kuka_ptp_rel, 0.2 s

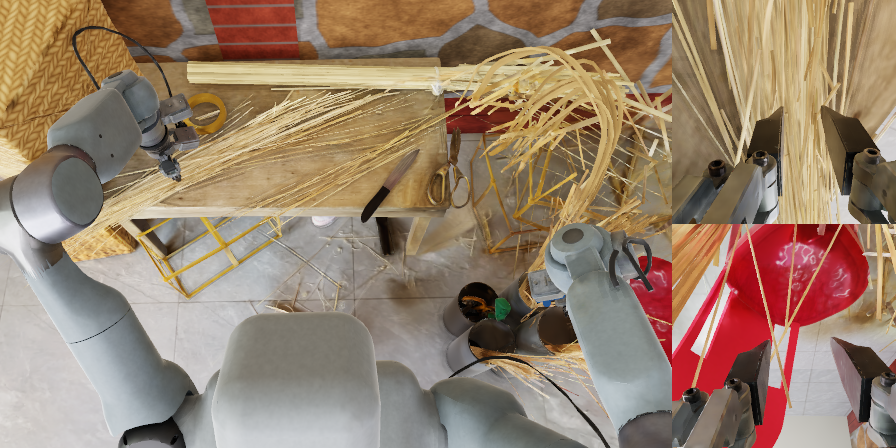R joints -43 -69 2 133 25 -11 -63, 199 -528 624, 0 -57 -82, 100 3 -3, 39. L joints 110 71 -35 -78 -86 23 51, 542 317 453, 1 0 -100, -90 -44 -1, 23. Camera -8 -36 1572, 35 0 -93, -2 -100 -1

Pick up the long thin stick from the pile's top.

R: GRIP(39.7)
L: PTP_REL {A1 0.49, A2 -0.03, A3 -0.09, A4 -0.01, A5 -0.14, A6 -0.04, A7 -0.51}
L: GRIP(24.3)
